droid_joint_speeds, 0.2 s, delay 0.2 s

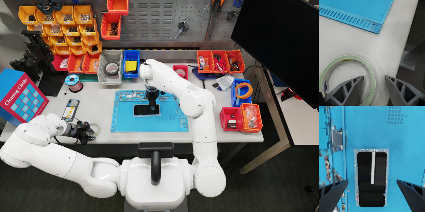R joints 37 -95 -51 -62 -108 -34 -69, 480 23 92, 0 -1 -100, -100 -4 0, 79. L joints -79 -47 131 -106 -74 -25 -44, 301 367 20, 19 -47 -86, -93 -38 0, 33. Camera -166 -3 1087, 53 -2 -85, -1 -100 1

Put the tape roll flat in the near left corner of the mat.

[0.00, 0.00, 0.00, 0.00, 0.00, 0.00, 0.00, 0.00, 0.00, 0.00, 0.00, 0.00, 0.00, 0.00, 0.00, 0.63]
